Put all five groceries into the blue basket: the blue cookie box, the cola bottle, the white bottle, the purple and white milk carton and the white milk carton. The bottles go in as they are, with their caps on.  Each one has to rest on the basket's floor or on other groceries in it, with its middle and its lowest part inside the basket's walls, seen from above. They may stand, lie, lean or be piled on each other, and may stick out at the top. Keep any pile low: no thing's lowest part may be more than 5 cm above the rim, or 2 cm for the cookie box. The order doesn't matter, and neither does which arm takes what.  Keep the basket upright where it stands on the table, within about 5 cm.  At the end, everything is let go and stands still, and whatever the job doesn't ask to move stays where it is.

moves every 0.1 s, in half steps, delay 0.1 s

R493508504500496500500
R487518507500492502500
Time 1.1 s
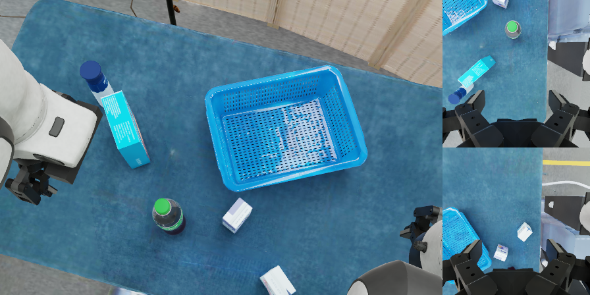C573 R562660256501600500474500404085e529576143 L442660293498600500471500404085e409575180

R468544521500480502500
R450572529500470502500
R423610545499456502500
R404640553497446503500
R392658561495440503500
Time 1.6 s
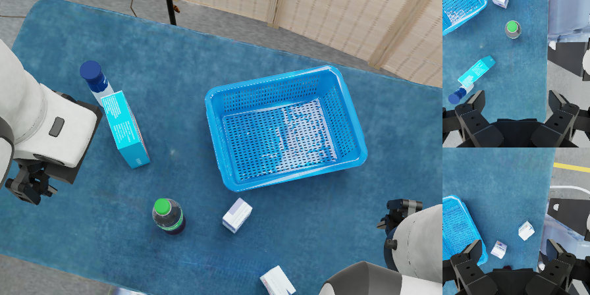C573 R556667261502600503489503401085e531574146 L442660293498600500471500404085e409575180

R386668564493436504500
R387670566493436504500
R389670566493436504500
R389670568493436504500
R389668568492436502500
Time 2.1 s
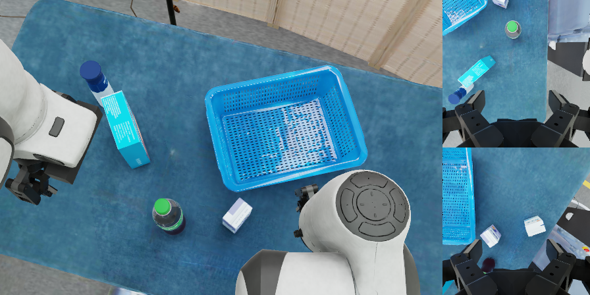C573 R536694272502600503530503405085e536568171 L442660293498600500471500404085e409575180

R391666573492436502500
R392666577492436502500
R403662574494440500500
R413656570494444500500
R430642557496454499500
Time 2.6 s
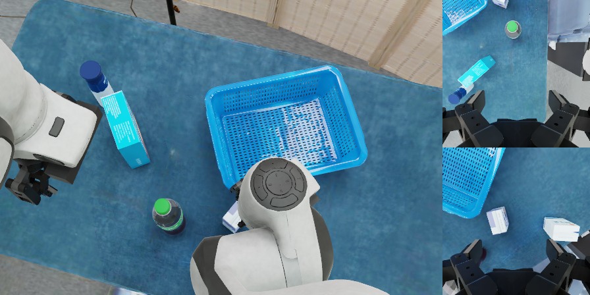C573 R516721282500600502564501423085e534573206 L442660293498600500471500404085e409575180

R444628547496462499500
R468604535498474499500
R486584524500484498500
R498556517500490498500
R503534512500494498500
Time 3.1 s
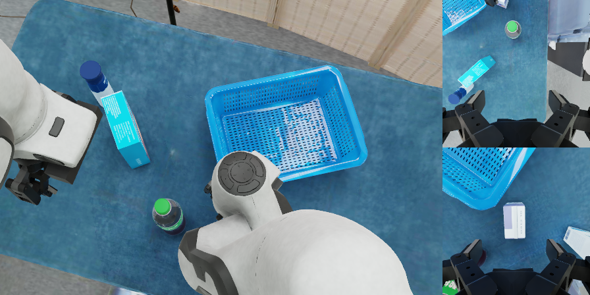C573 R507740288499600500576500435085e530584227 L442660293498600500471500404085e409575180

R504518509
R504512509
R503512505
R503512505
R505512503
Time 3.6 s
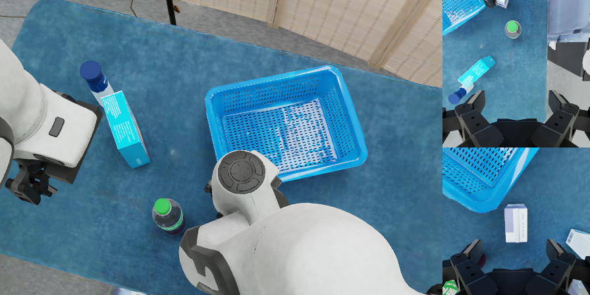C573 R507741289499600500576500436085e529586229 L442660293498600500471500404085e409575180

R505512503
R505512503
R505512503
R505512503
R503512503
R500512502
R499510502
R499508502
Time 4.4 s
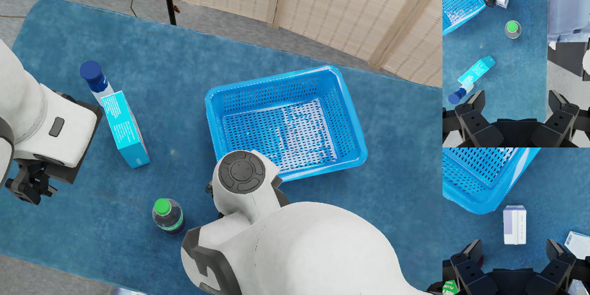C573 R508742289500600499578500437085e529586230 L442660293498600500471500404085e409575180

R499506502
R499504502
R499504502
hold
hold
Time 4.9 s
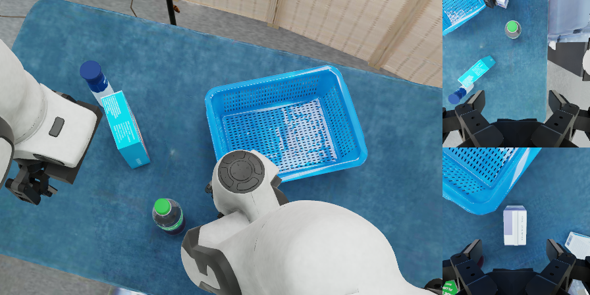C573 R508743289500600499578499437085e529587231 L442660293498600500471500404085e409575180

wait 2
R500512500
R500520498
R501546498
R501566498
R500578500
R498580500
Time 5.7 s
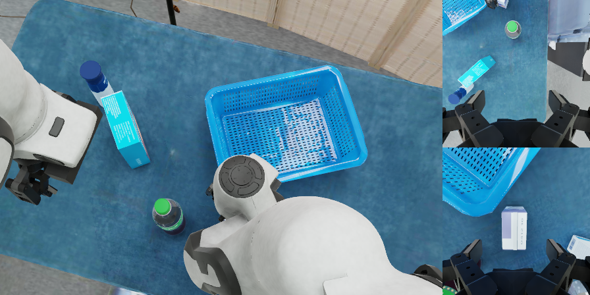C573 R508748289500600500579500438085e528590234 L442660293498600500471500404085e409575180

R497568503
R495554505
R496530507
R496512507
R496498507
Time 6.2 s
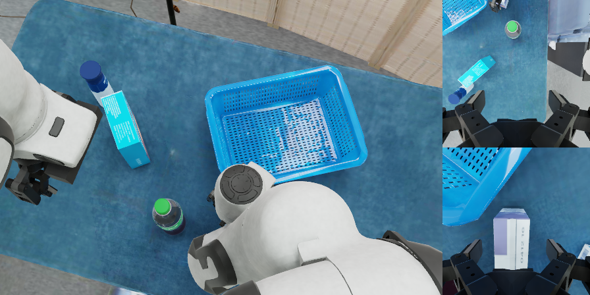C573 R509760288500600499579499439085e526599241 L442660293498600500471500404085e409575180

R497492505
R497492503
R498492500
R498492500
R498494500
R498492500
R498494500
R498492500
R498492500
R498494500
R498494500502506500460
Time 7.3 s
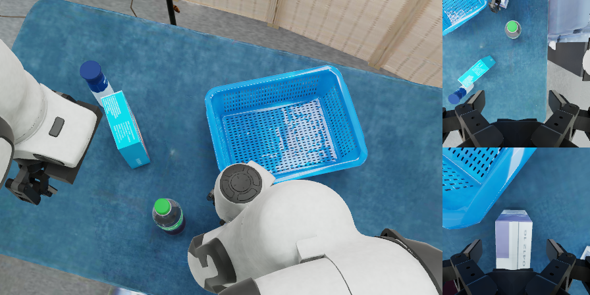C573 R508760289500600499579499439085e525600242 L442660293498600500471500404085e409575180

R498492500502506500460
R498494499502506500460
R498494499500506500460
R497494497500506500460
R497494497500506500460
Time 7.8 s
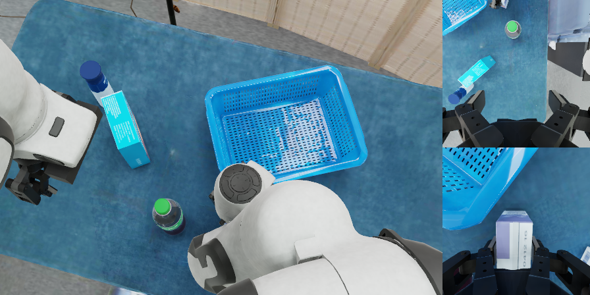C573 R508760290500600500579500439038e525600242 L442660293498600500471500404085e409575180

R497494497500506500463
R497494497500506500464
R497494497500506500464
R497494497
R497494497
R497494497
R497494497
R497476497
R497458497
R497418497
R497376497
R499322494500504500490
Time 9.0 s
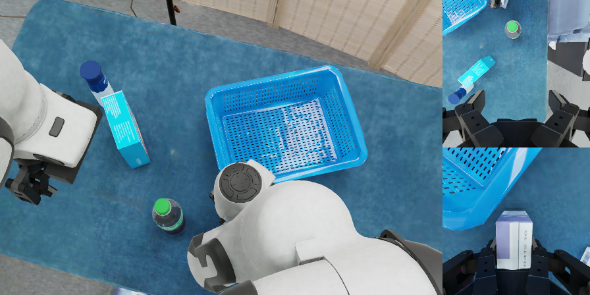C573 R508758291500600500579500439036e526598240 L442660293498600500471500404085e409575180

R503280489
R518264489498496500490
R531266492499490502490
R548310508499478502490
R560356524499468502490
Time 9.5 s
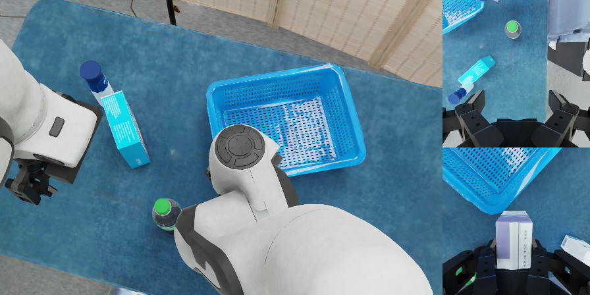C573 R508726296501600501582500443036e532581222 L442660293498600500471500404085e409575180

R575420551497452503490
R582466578495438503490
R584510602495430503490
R585538621493426504490
R582574626493428504490
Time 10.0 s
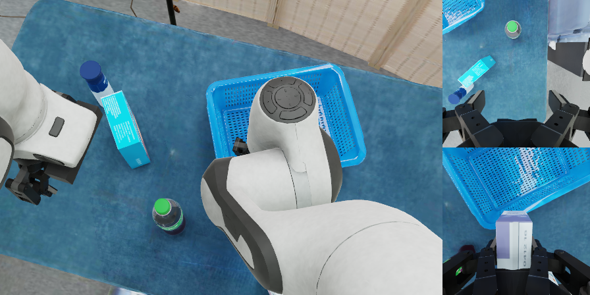C573 R524712309502600502597499476036e538578217 L442660293498600500471500404085e409575180

R580600628494428501490
R565624607494440501490
R548640589497454503490
R524638562499470502490
R507630544499482502490
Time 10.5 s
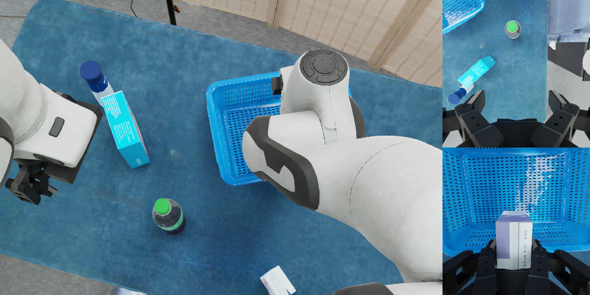C573 R539733327501600500599499516036e546594238 L442660293498600500471500404085e409575180

R497606530500492502490
R495584522
R495556522
R497538519
R497518519
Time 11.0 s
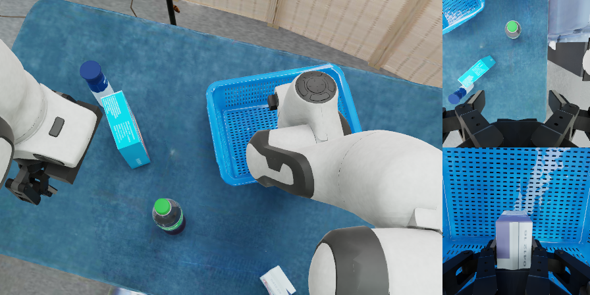C573 R540756329500600499598500522036e549610249 L442660293498600500471500404085e409575180

R496506517
R496494517
R498492515
R497492513
R497492513
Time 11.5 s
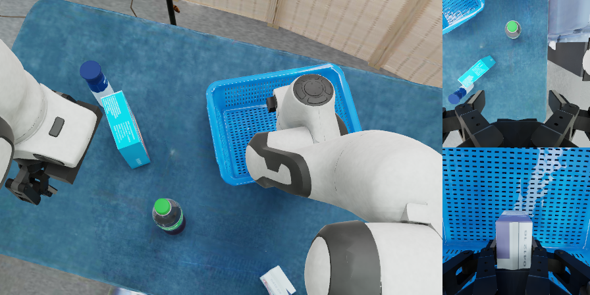C573 R540759330500600499597500522036e548613251 L442660293498600500471500404085e409575180

R497492513
R497492511
R496492509
R496492507
R498492507
R497492505
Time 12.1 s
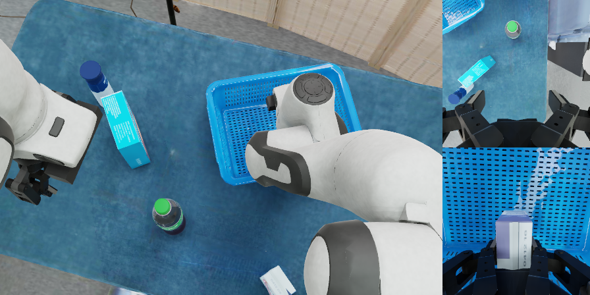C573 R540759331500600500597500523036e548614251 L442660293498600500471500404085e409575180

R499492502
R499494502
R498494500
R498494500
R498494500
R499492502
R499492502
R498492500
R498494500
R498494500
R498494500500500500529
R498494500500502500529
R498494500500502500529
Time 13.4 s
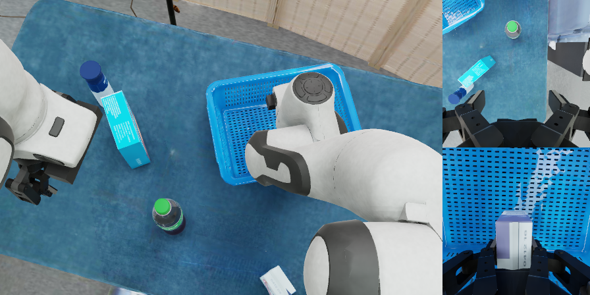C573 R540759332500600500597500523040e548614251 L442660293498600500471500404085e409575180

R498494499500502500521
R499496496498502500508
R499496494
R499496494
R499496494
R499496494
R499498494
R499498494
R499498494
R499484494
R499470494
R499438488
R497406482498498500500
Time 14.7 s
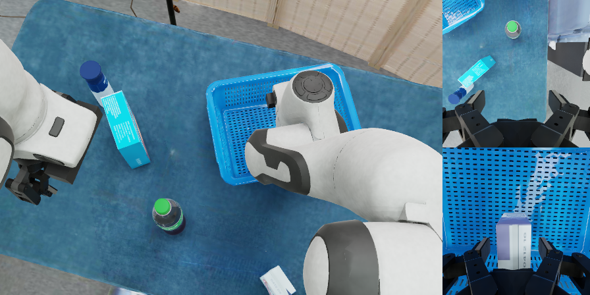C573 R539758333500600500597499522065e548613250 L442660293498600500471500404085e409575180

R497386447498494500520
R494378411498490500520
R491388354496484501518
R491400310496478501506
R490418284496474501500
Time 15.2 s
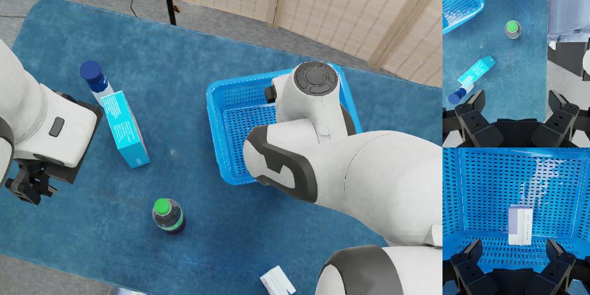C573 R537742327500600501597499526084e548600242 L442660293498600500471500404085e409575180

R489430274500472500500
R490444269500470500500
R490454269502470500500
R491466273502470500500
R495472280501470498500
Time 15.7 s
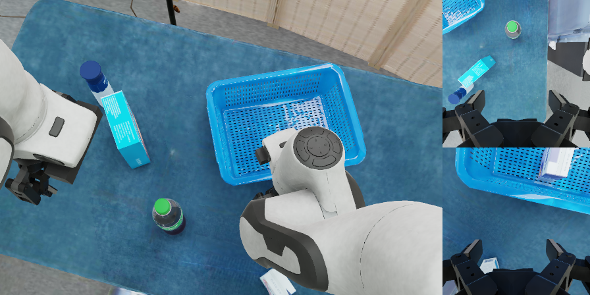C573 R533733292499600499591501541084e547582224 L442660293498600500471500404085e409575180

R500482298501474498500
R502490316503476497500
R505504352503480497500
R508516380503484497500
R511526421501492498500
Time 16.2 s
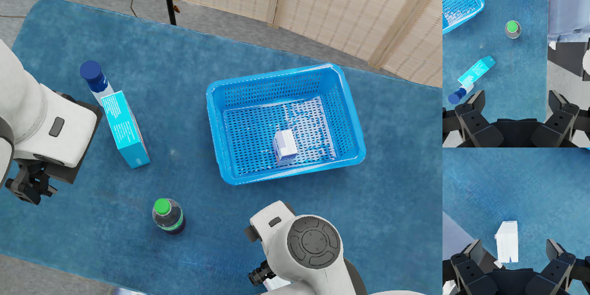C573 R530734261500600499584501555084e543574210 L442660293498600500471500404085e409575180

R508532450
R501524473
R496520483
R495516487
R496510491
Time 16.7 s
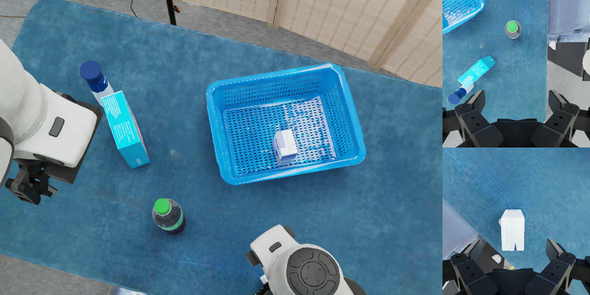C573 R532737254501600500582499557084e542575212 L442660293498600500471500404085e409575180

R498508492
R498508492
R498508492
R498508492
R498508492
R498508492
R498508492
R498506492
R499504494
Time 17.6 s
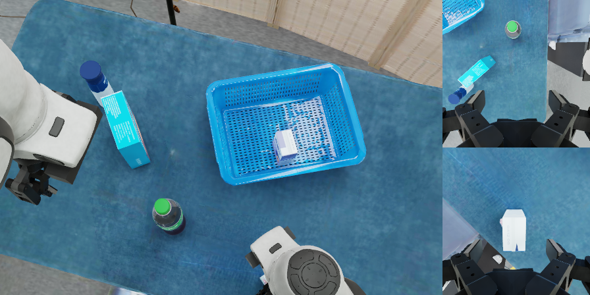C573 R531738253501600500582500557084e542575213 L442660293498600500471500404085e409575180

hold
hold
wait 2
R502508500
R503520497
R503550497
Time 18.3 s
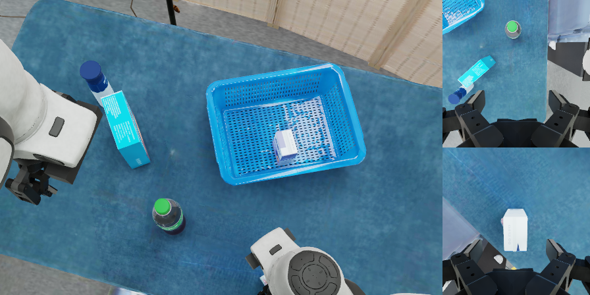C573 R531738253500600500582500557084e541576215 L442660293498600500471500404085e409575180

R503576497
R502592501
R503602505
R502590508
R505576511
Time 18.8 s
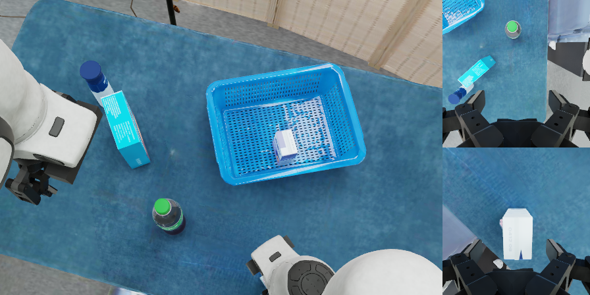C573 R531749251499600500582501557084e533585228 L442660293498600500471500404085e409575180

R505548513
R504526515
R503508518
R500500516
R500496515
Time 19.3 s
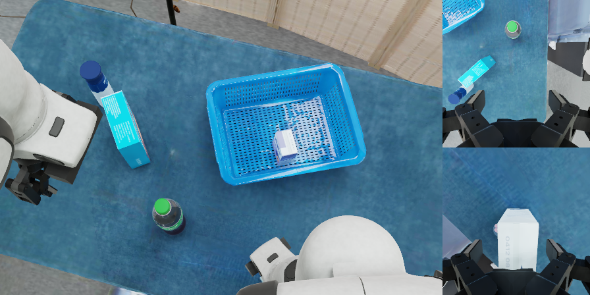C573 R532757250500600498582501558084e528594237 L442660293498600500471500404085e409575180

R500498515
R499498513
R499498513
R499498513
R499498513
R499498513
R499498511
R498498509
R499498504
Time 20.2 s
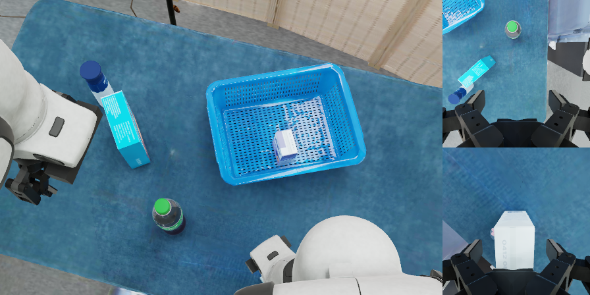C573 R532757252500600499583500556084e527594237 L442660293498600500471500404085e409575180

hold
hold
hold
R500498500500498502460
R500498500500498502460
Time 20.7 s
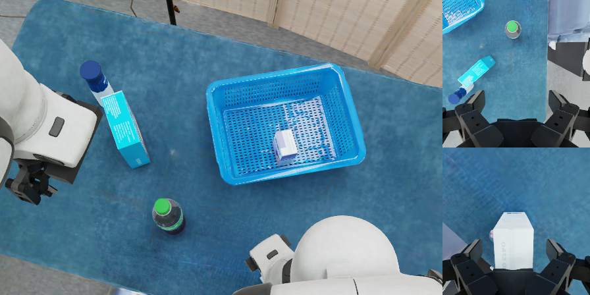C573 R532757252501600499583500556083e527594237 L442660293498600500471500404085e409575180

R500498500500498502460
R500498498500498500460
R500498498500500500460
R500498498500500500460
R500498498500500500461
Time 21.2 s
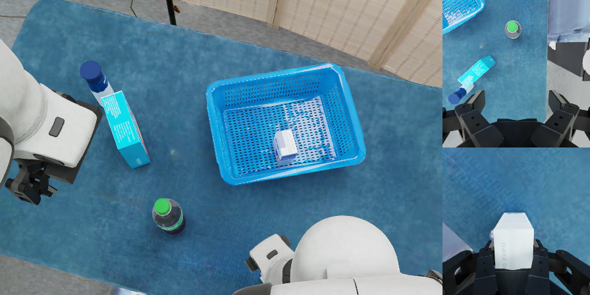C573 R532757252500600500583500556038e527594237 L442660293498600500471500404085e409575180

R500498498500500500461
R500498498500500500462
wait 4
R500484498
R500470498
R500432500
R502396501500502500490
R507352521500516502490
R520316538502528501490
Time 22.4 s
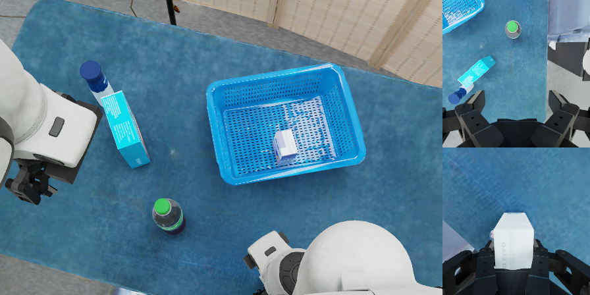C573 R531753254501600498583501555038e530589232 L442660293498600500471500404085e409575180

R542308568504548499490e559368264
R562308589503564495490e501392279
R572320605500578494490e472420319
R568334619499588494490e463446365
R556356636501590496490
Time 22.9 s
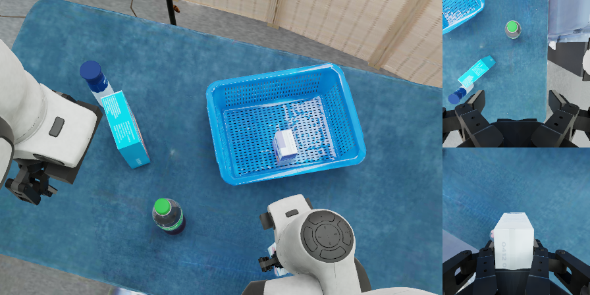C573 R535730267499600499596502528038e542574210 L442660293498600500471500404085e409575180

R550386638501588498490
R549428634500590498490
R554456631496590501490e556522556
R557482634496590501490e571536583
R562500643494592500490e580548601
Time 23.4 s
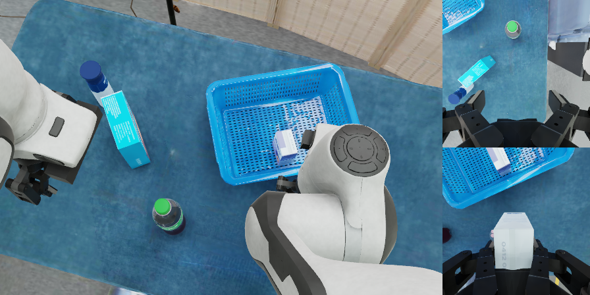C573 R541710292500600502596501473038e541572204 L442660293498600500471500404085e409575180

R565518655496592501490
R563530657496590501490
R560550654496586499490
R559562650493586498490
R558580644495582495490
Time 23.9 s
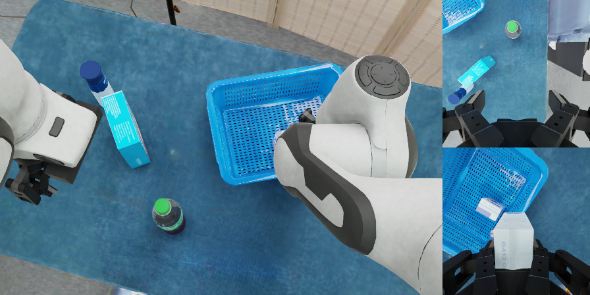C573 R549713317497600502565504424038e552582221 L442660293498600500471500404085e409575180

R559592640494580493490
R556610620494566491490
R553622600496552491490
R545622571496534491490
R540618550498522490490
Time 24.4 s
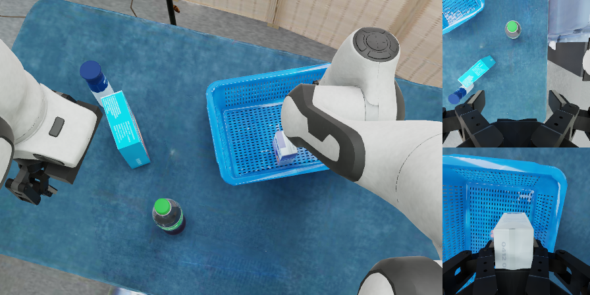C573 R554733337496600500526501403038e555601241 L442660293498600500471500404085e409575180

R534598537499512490490
R532580529501506489490
R531556525504504491490
R531538523504502491490
R531520523504502491490
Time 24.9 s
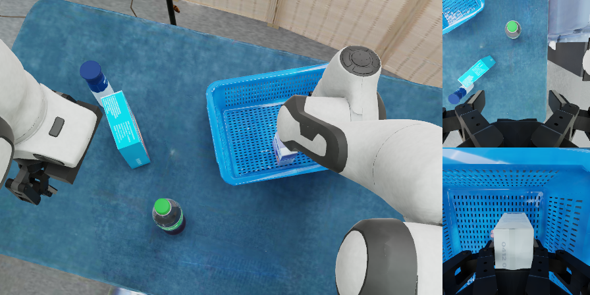C573 R555753340495600498519499402038e556616250 L442660293498600500471500404085e409575180

R530510521503502489490
R530500519503500489490
R529500517501500489490
R529498515501500489490
R529498515502500491490
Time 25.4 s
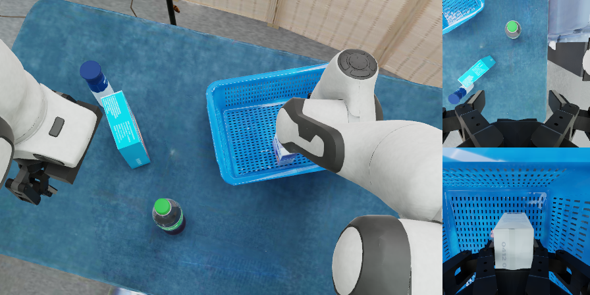C573 R555756341496600499519500402038e556618251 L442660293498600500471500404085e409575180

R531498515502500491490
R531498515502500491490
R531498515502500491490
R531498515502500491490
R526498514502500491490
R518498508
R509498502
R504496499
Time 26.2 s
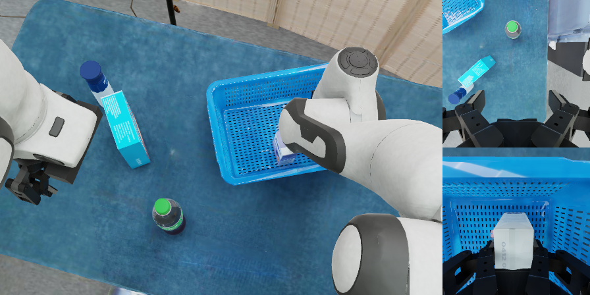C573 R558756343499600500519500402038e556619252 L442660293498600500471500404085e409575180

R503496497
R503496497
R503496497
R503496497
R503496497
R501496498
R501496498
R501496498
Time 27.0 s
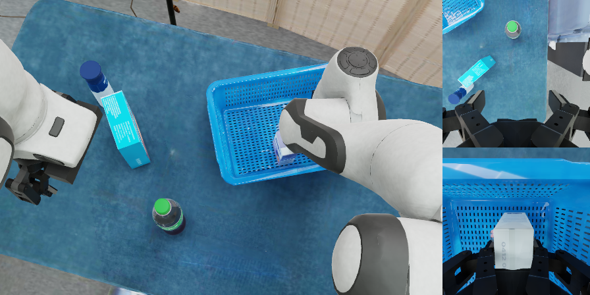C573 R558756343500600500519500402038e556620252 L442660293498600500471500404085e409575180

R501496498
R501496498498500500529
R501496498498500500529
R500496498498500500529
R499498496498500500520
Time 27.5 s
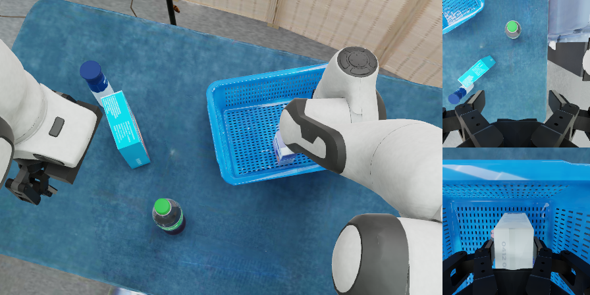C573 R559756343500600500519500402052e556620252 L442660293498600500471500404085e409575180

R499500494498500500509
R498500492
R498500492
R496500493
R496500493
R496500493
R496500493
R496500493
R496486493 L500508506500504498500
R496472493 L501516512499506494500
R498436492 L500538531499516494500
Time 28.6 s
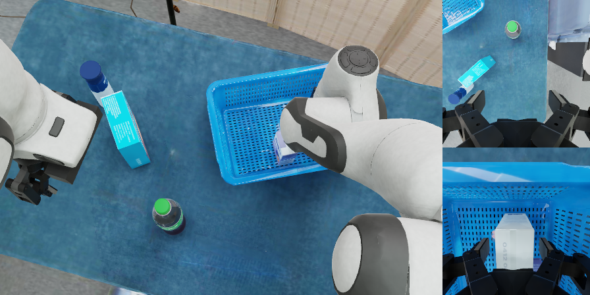C573 R559755343500600500519500402066e556619252 L442660293498600500471500404085e409575180

R502402491 L500560549499526496500
R520362474499500502518 L502594574497540497500
R540336455499500502518 L503620592496548499500
R566328427499500504516 L503640609496556501500
R581330407 L502652619495560503500
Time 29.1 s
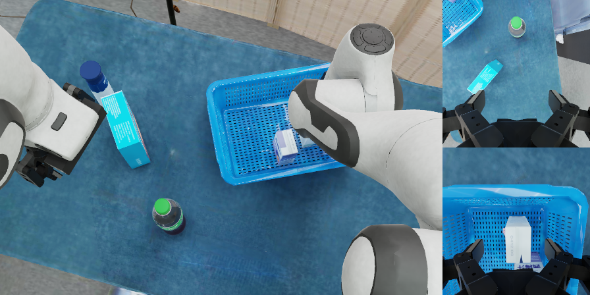C573 R564738345503600500518500402082e557609246 L441670303501600502453502412085e411571191

R588340393498498507500 L501654626495564503500
R585350387498498509500 L503650631495564505500
R570366395498498509500 L504646635497562505500
R558380405500498508500 L506644635497560505500
R541400419501496510500 L507634622499554502500
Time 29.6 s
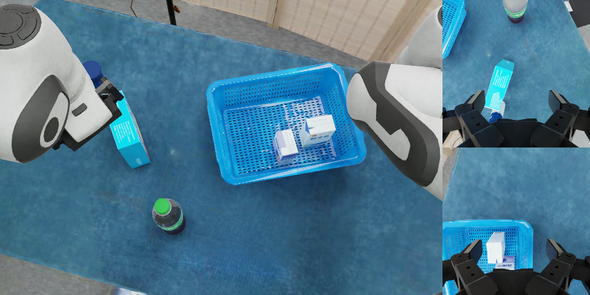C573 R585709332504600499517499401084e561590230 L441696322500600501423501436085e419568224

R528418431501496510500 L508626612498550500500
R515440445501496510500 L507612591498538500500
R505456455502496510500 L504600573500530500500
R490476468502496510500 L503578553500518498500
R481488474502496510500 L503562536501510498500
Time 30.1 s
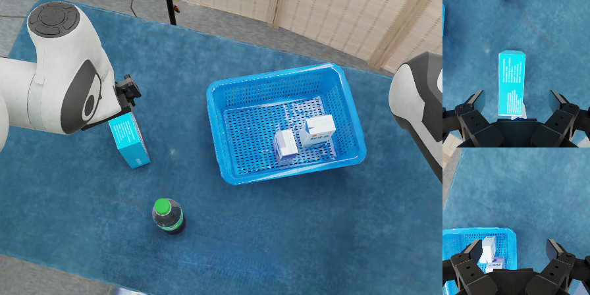C573 R595695323504600499517498401084e560583220 L441717336499600499409498459085e428577250

R474496478501498510500 L502538524
R472498480501498510500 L503520520
R475498482502498510500 L504510517
R477498483502498510500 L504504517
R477498483502498510500 L506504515
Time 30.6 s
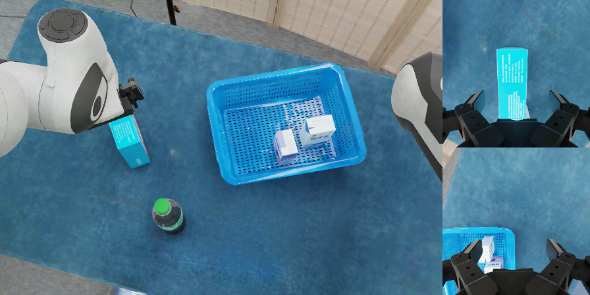C573 R595694322504600499517498402084e560582219 L441723338498600499408498461085e430580256

R477496483502498510500 L505506513
R477496483502498510500 L505506513
R477496483502498510500 L503506514
R477496483502498510500 L503506514
R477496483502498510500 L503506514
R481496484502498508500 L503506514
R489494488 L503506514
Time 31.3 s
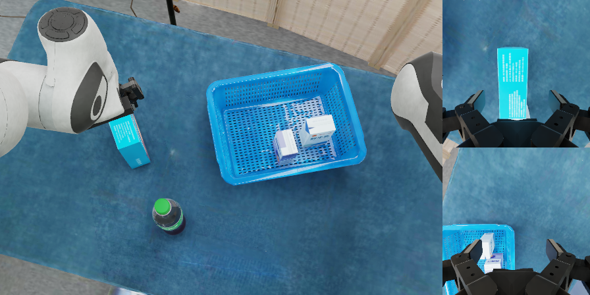C573 R593694321501600499518499402084e560582219 L441723338498600499408498461085e430580256

R494496493 L503506512
L502508510
L501508506
L503506503
L502504501
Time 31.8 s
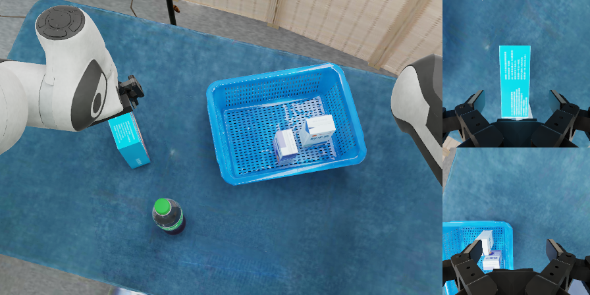C573 R592694320500600499518499402084e559580217 L441723340500600500408500462085e430580257

hold
R501500504
R501500504
hold
hold
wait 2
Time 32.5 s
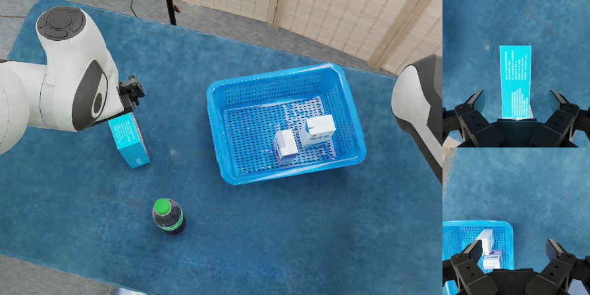C573 R592694320500600499518499402084e559580217 L442724340500600500408500462085e430581257

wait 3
L500512502
L500524502
L501554504
L501578504
L499592504
